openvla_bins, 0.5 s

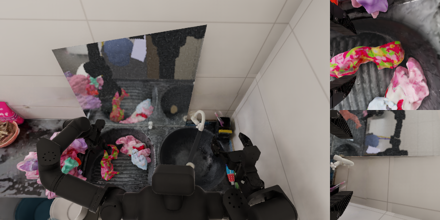R 260 103 865, -13 -66 74, 99 -11 8, 105. L -393 269 1271, 0 59 80, 99 10 -7, 85. Camera 1264, 2 -53 -85

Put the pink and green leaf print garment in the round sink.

128 128 128 128 128 128 255 129 136 137 112 122 125 206
